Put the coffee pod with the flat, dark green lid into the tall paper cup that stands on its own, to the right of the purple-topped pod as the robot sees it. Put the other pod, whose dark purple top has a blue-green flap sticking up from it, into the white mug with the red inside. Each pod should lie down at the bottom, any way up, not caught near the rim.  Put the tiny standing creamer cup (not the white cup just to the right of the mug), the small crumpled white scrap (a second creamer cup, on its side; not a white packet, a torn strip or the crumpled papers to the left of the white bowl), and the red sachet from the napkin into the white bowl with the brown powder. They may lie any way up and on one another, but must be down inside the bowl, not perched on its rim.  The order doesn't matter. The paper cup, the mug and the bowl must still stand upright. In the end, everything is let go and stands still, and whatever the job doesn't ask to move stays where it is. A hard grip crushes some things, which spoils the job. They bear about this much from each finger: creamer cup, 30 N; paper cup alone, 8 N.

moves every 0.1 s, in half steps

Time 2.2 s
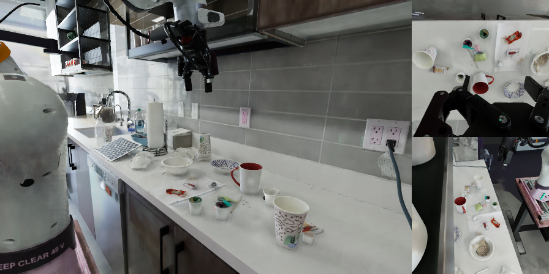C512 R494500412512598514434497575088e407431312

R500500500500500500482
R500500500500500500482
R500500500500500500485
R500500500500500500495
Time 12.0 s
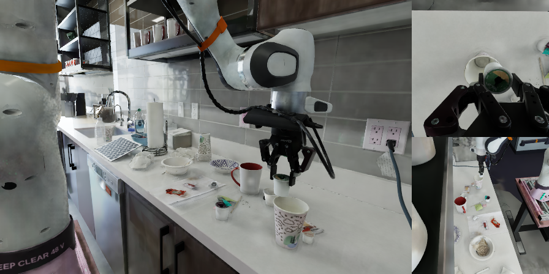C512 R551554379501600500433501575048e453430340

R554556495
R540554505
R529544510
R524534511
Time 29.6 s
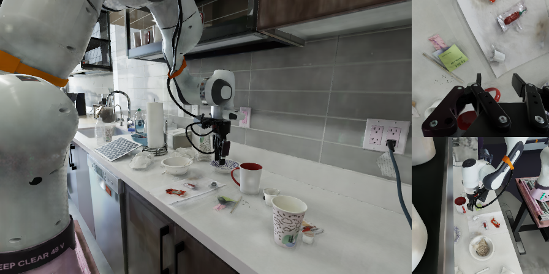C512 R515567457499600500474500597054e459443370

R307550439500566500500
R318548441500564500500
R330548445501562498500
R360556450501554498500
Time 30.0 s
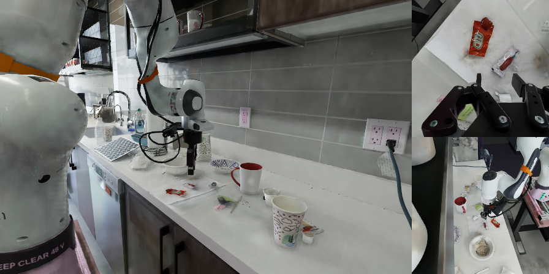C512 R485578453499600500508501600054e449438369

R387562453501548498500
R428564460499534497500
R462566467499524497500
R487560477499514497500
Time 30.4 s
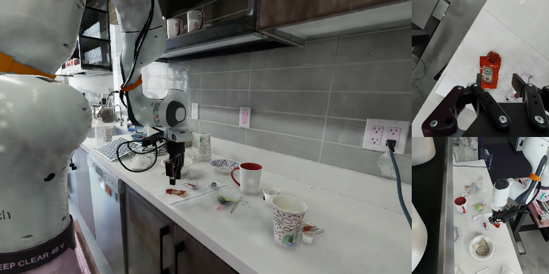C512 R472586449499600500524500597054e446438371

R502552482499510497500
R507540486499506497500
R506530487
R505518489
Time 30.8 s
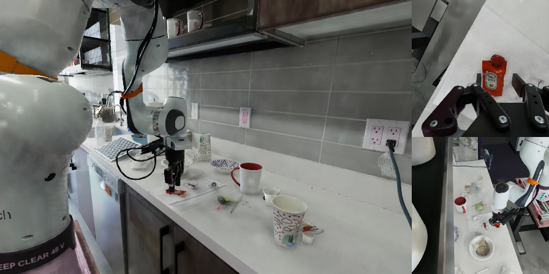C512 R472593448499600500527500596054e448441375

R504508491
R506504492
R506502492
R506502492
R506502492
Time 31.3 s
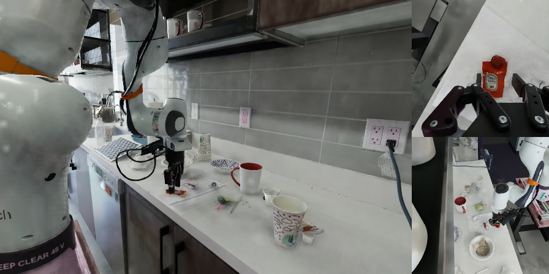C512 R472593448499600500527500596054e448442375

R506502492
R504502491
R503502492
R500502493
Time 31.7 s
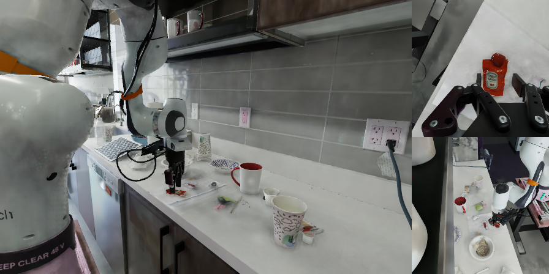C512 R472594448500600500528500596054e447442375

R499502494
R499500494
R497500493
R499500494
R499500494
R499500494
R499500494
R499500494
R499500494
R499500494
R498500496
hold
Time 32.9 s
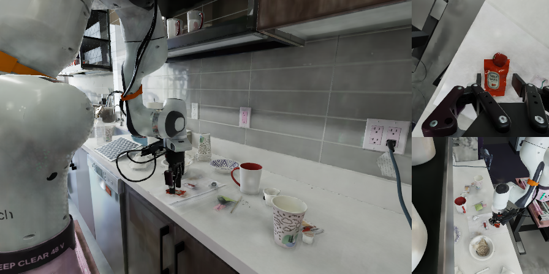C512 R472594447500600500528500596054e447442375

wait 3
R499500502
R495504504
R494508506
R494514508
R497516505
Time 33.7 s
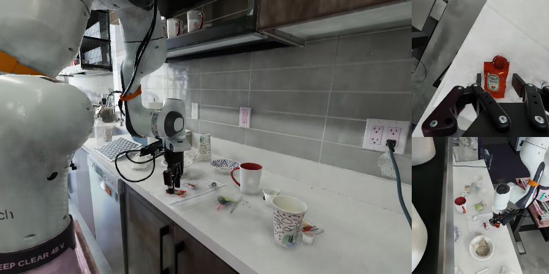C512 R471594448500600500528500596054e447442376

R499518504
R502516504
R502514504
R502512504
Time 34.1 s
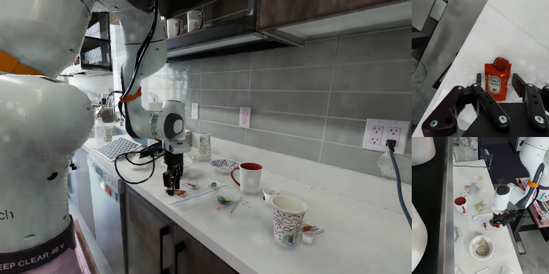C512 R471596447500600500528500596054e447443377

R503508502
R503508502
R503506499
R502506501499500502472
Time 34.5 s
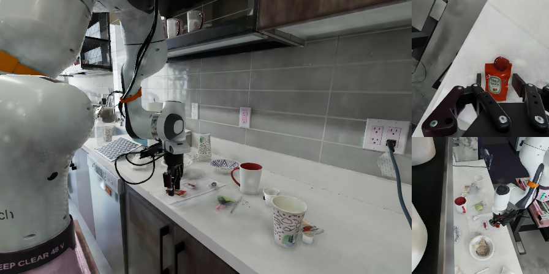C512 R471596447500600500528500596053e447443377

R502506501499500502472
R502506501499500502475
R500506500499500502485
R500508500499500502488
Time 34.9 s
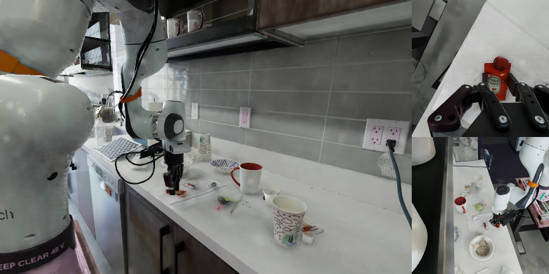C512 R471596447500600500528500596037e447442376

R500508500499500502489
R500508500499500502490
R500508500
R500508500
R500508500
R500508500
R500508500
R500508500
R500506500
R500506500
R500506500
R500506500
R500506500
R500506500
R499484494
R496462488
R494426501
R496390514
R493366565
R487358609
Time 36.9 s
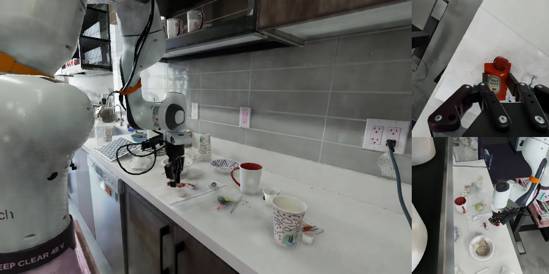C512 R472586451500600499528501596037e445440373

R483382652
R478412678
R476450688
R477480694
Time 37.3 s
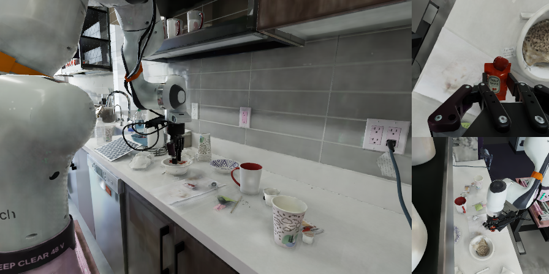C512 R470572474501600501527499596037e444442377

R480512681
R485530670
R489546639
R492554613
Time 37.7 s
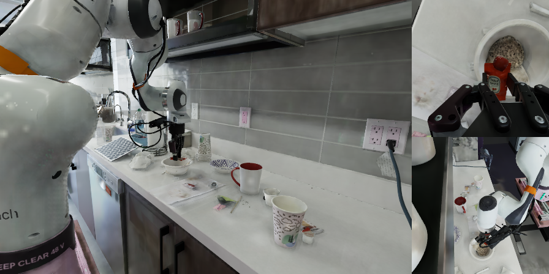C512 R468577495500600500527500596037e445455391

R495552580
R496546557
R496532538
R496520528
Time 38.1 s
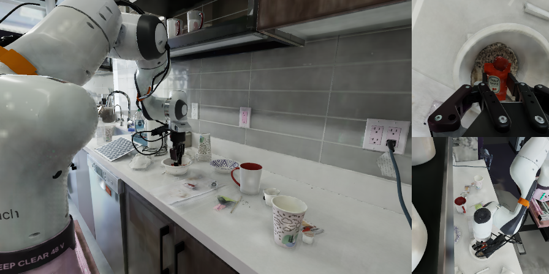C512 R468587501499600499527501596037e447465398

R494508523
R494500520
R495496518
R493494517
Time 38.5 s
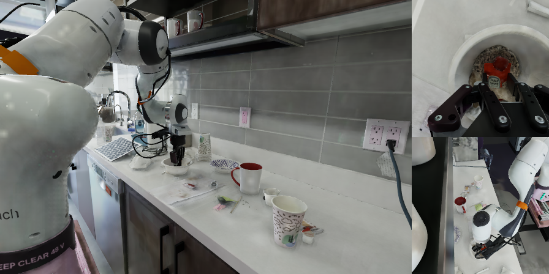C512 R468591501499600498527502596037e447468399

R496490517
R496486517
R496482517
R495480518
R495480518
R496480517
R496482517
R496482517
R496482517
R496482517
R496482517
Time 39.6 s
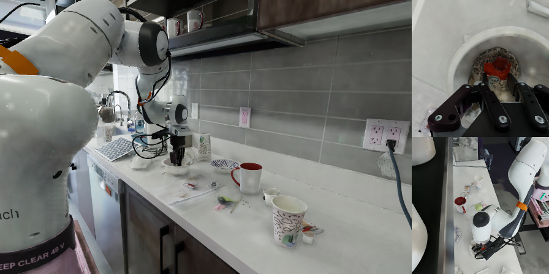C512 R468591502499600499527502596037e447468400

R496484514
R496488509
R498492503
R501496498
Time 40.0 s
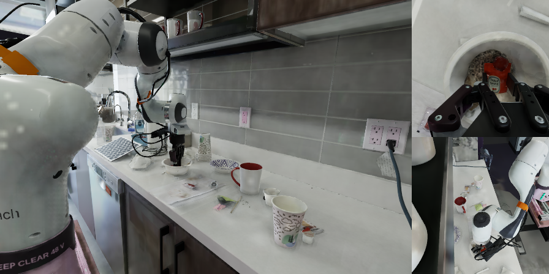C512 R467590504499600500528500596037e447468400

R502496497
R502496497
R502496497
R502496497
R502496497
R501496498
R499496497
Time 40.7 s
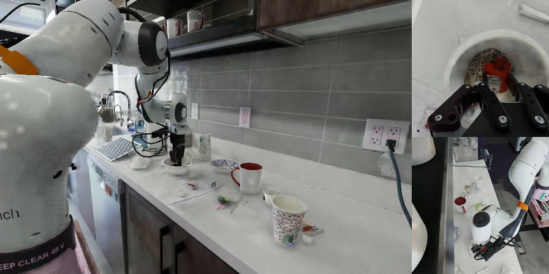C512 R468590504500600500528500596037e447468400

R498496499
R498496499
R498496499
R498496499500500500514
R497496498500500500513
R497496498500500500513
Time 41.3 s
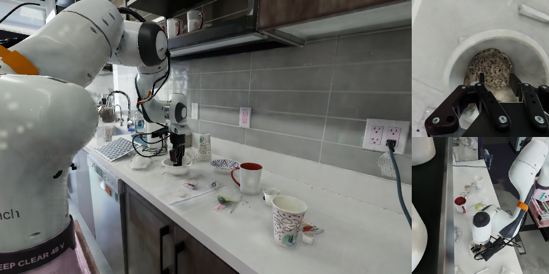C512 R468590504500600500528500596048e446468400

R497496498
R499478497
R499460497
R504424491
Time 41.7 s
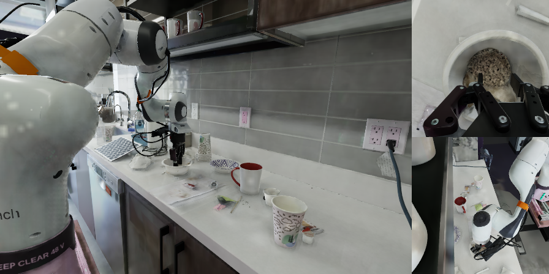C512 R468587504500600501528499596050e446467399

R511394481498498503500
R534374448497496505500
R559364419496492509500
R590390382497488512500
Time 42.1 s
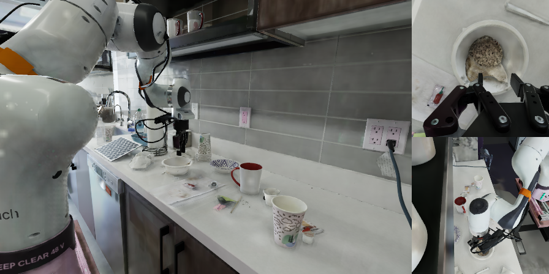C512 R474570502499600501528499596050e447459393

R609416354496484517500
R616454340498482518500
R614478333498480521500
R607494336499480519500
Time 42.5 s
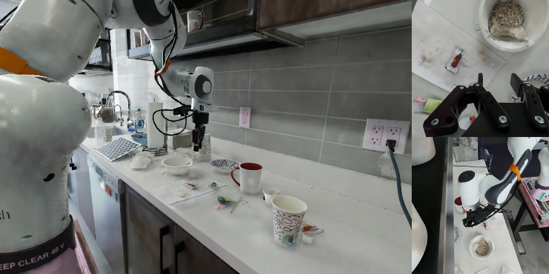C512 R495562482492600501522501598050e454449382

R604500341499480519500
R600500346499478519500
R600496350499478519500
R603494352501478520500
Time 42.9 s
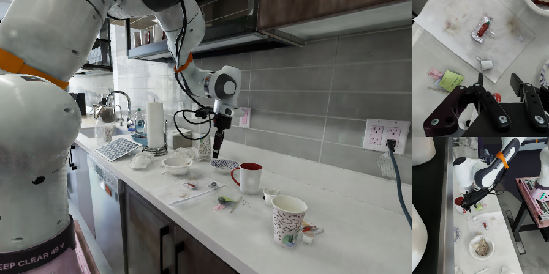C512 R514563461484599499514503599050e461446373

R605494356502480518500
R607496357502480518500
R608496360502480518500
R609496366502480518500
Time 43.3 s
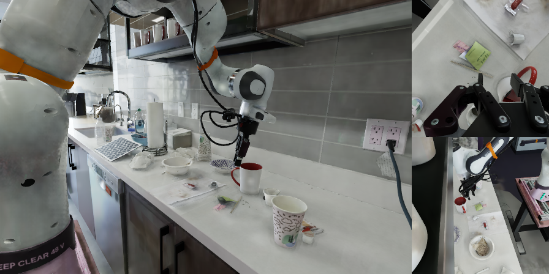C512 R532562439477597498507504600050e468446367

R614494372502480518500
R620500378504480519500
R625506381504480519500
R629510382503480521500
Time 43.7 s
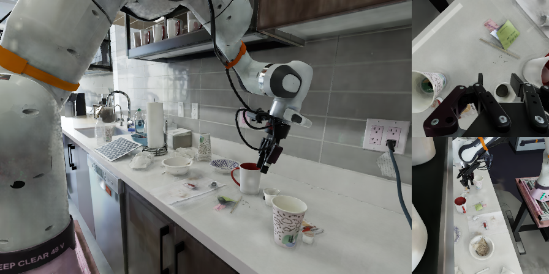C512 R549560418470595497499503600050e476449362

R634514382503480521500
R635520381503480521500
R636528379502480518500
R623550380502480516500
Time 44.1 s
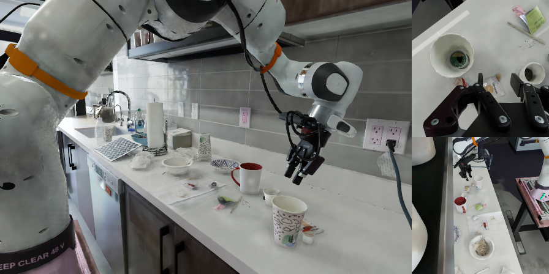C512 R567561399462592496491501600050e488459359

R609568383500482514500
R574588403499484512500
R546602420497486508500
R518596445497488505500
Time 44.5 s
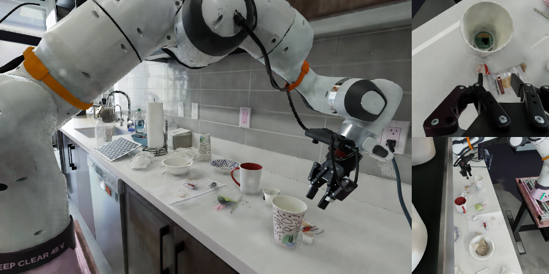C512 R576573386457590496487499599050e497472356

R501584462496490502500
R497564476496492499500
R494548479497492498500
R493534481497494498500
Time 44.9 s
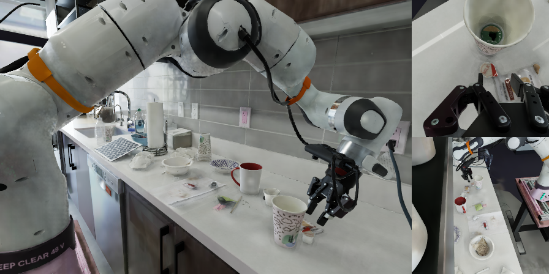C512 R576582384455589495486499599050e499476356

R493526481498494499500
R495520482498494499500
R497514483498494499500
R498512484498494499500
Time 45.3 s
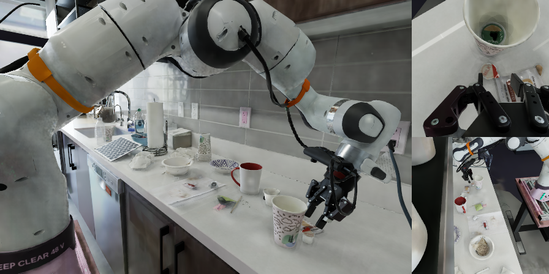C512 R575583384455589495486499599050e499476356

R499510483498494499500
R499510483498494499500
R499510483498494499500
R499510483498494499500
R499510483498494499500
R500508486498494499500
R498506492
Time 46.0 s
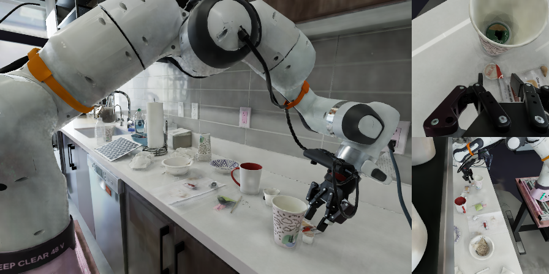C512 R575585382456589492484500599050e499476356

R498502496
hold
hold
hold
hold
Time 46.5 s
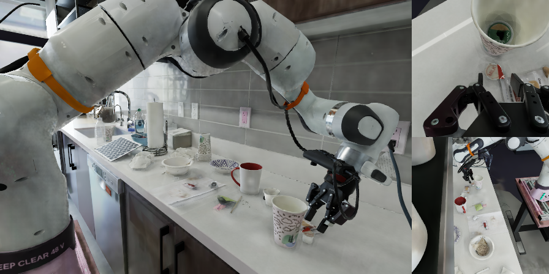C512 R575585382456589492483500598050e499476356

R497506501
R495514497
R491524496
R486532496
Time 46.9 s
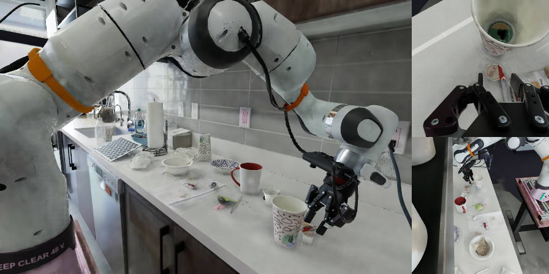C512 R574587381456590492483500599050e499476355

R488526497
R488526497
R491522496
R492520497
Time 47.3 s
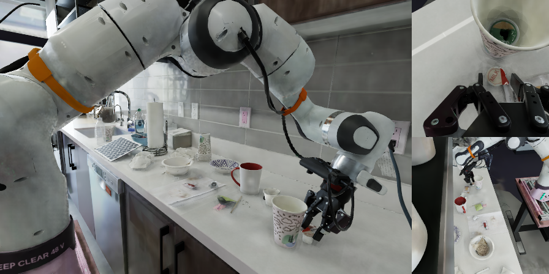C512 R573591381456590492483500599050e499476355

R494514498
R494512498
R496512499
R496510499
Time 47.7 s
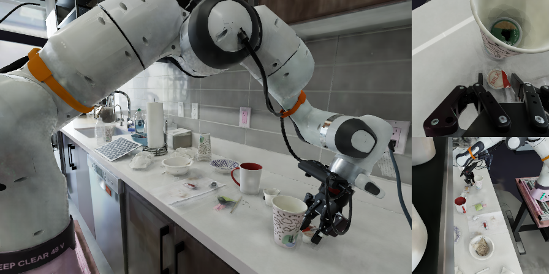C512 R572593381456590492483500599050e499476356

R497506501
R497504498
R495502497
R493500496
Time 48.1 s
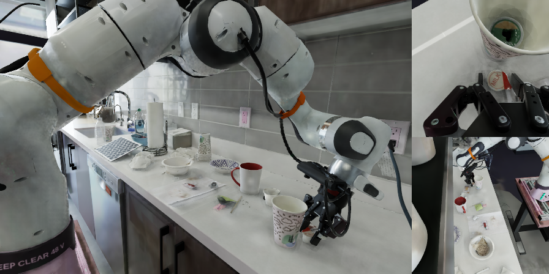C512 R571594381456589492483500598050e499476356

R492498497
R493496496500500500477
R495494497500500500477
R497494498500500500480
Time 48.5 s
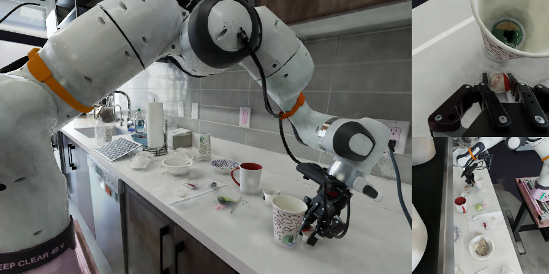C512 R571595380456589492483500598032e499476355

R497492498500502500491
R497494498
R497494498
R498494499
R498494499
R498494499
R498494499
R498496499
R498496499
R498496499
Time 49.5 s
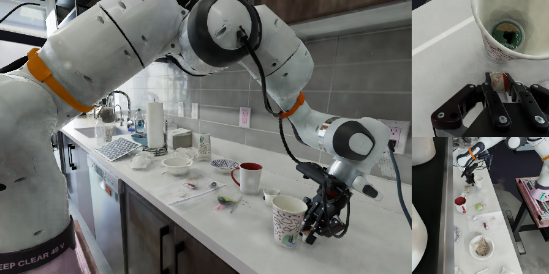C512 R570594380456589492483500598027e499475355

R500496500
hold
hold
hold
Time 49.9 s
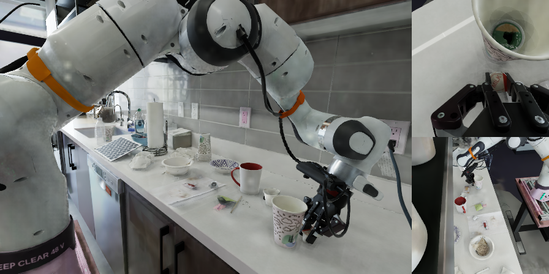C512 R570594380456590493483500599027e499475355

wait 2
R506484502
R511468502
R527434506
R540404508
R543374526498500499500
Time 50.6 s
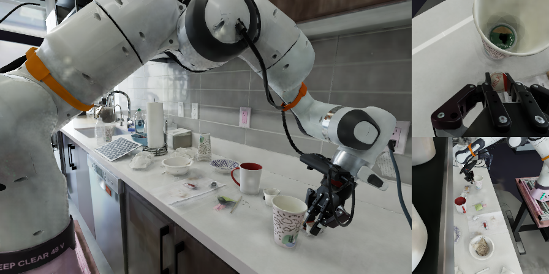C512 R573585381457590493483499599027e498473355

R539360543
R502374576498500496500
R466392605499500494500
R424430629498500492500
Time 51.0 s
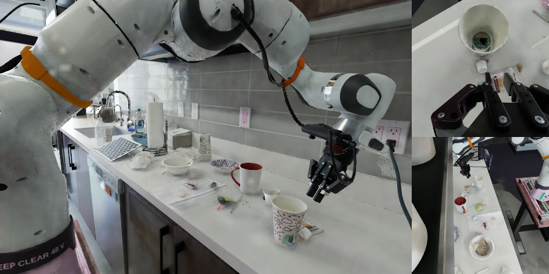C512 R575567391460592494483499599027e494467356

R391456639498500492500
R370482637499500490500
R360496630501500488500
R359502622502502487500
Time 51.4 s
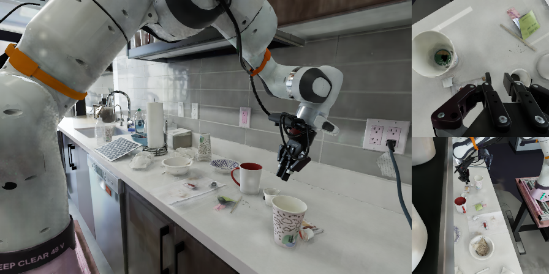C512 R559563414466594493482500598027e484457362

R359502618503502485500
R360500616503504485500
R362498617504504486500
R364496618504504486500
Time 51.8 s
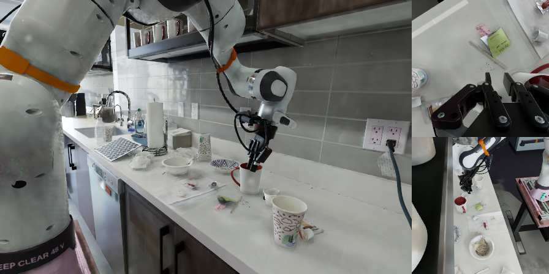C512 R539564433473596495482500598027e473449366

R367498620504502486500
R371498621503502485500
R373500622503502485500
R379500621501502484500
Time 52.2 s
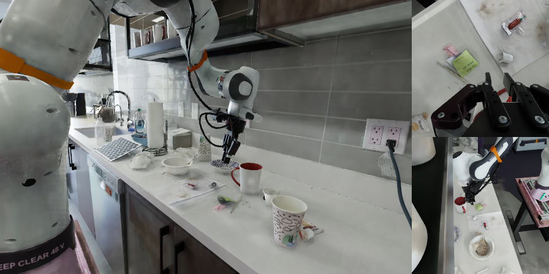C512 R518563453479598497482499598027e464446370

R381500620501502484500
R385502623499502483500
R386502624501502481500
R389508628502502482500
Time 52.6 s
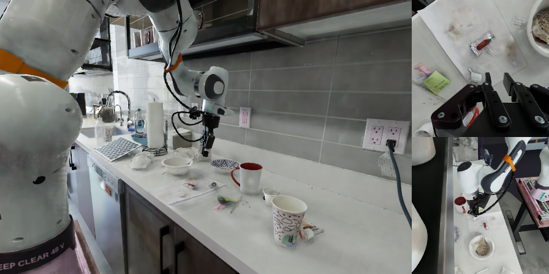C512 R498563471487599498482499598027e457445375

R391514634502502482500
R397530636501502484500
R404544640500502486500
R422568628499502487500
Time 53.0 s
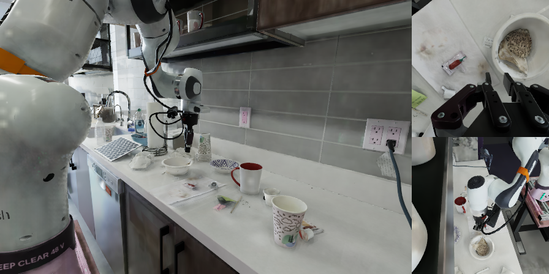C512 R478564487494600500482499598027e451449383

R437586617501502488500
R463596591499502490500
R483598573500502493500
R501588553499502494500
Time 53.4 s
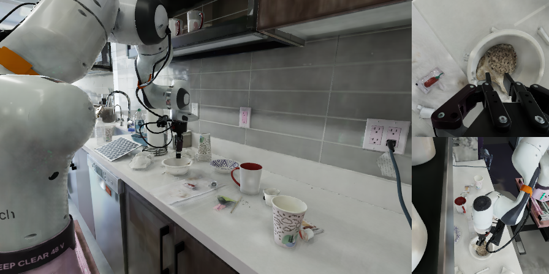C512 R469576497497600500483500598027e449457392

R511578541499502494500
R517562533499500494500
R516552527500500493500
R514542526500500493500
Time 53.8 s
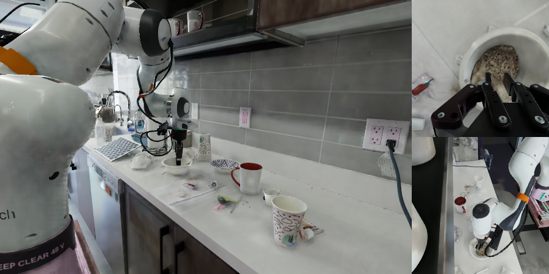C512 R469584499497600500483499599027e449462395

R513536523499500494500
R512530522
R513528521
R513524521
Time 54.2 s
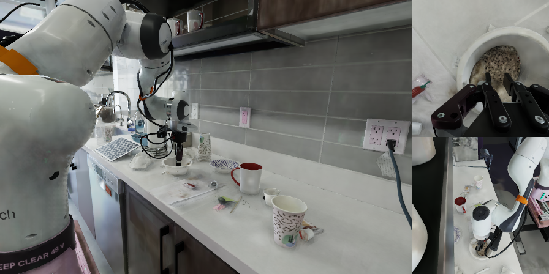C512 R469587499497600500483500599027e450464396

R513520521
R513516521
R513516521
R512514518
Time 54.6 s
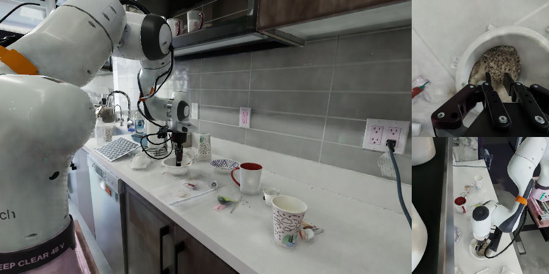C512 R469587500497600500483499599027e450464397

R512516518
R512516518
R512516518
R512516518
